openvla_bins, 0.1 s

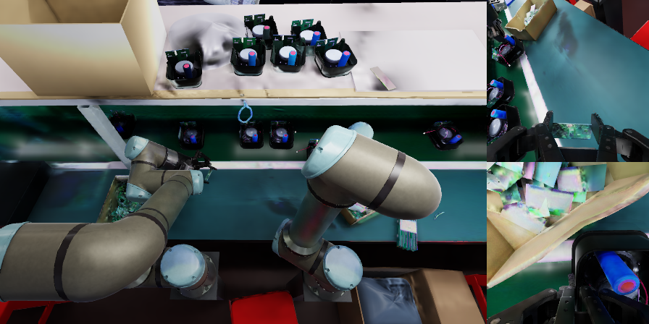R 389 -36 1149, 5 18 98, -100 -7 6, 4. L -130 50 1024, 66 31 69, -45 89 3, 56. Camera 1038, -2 -50 -86

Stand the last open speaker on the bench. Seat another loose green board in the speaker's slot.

124 130 127 128 128 127 0 132 127 128 123 128 123 157
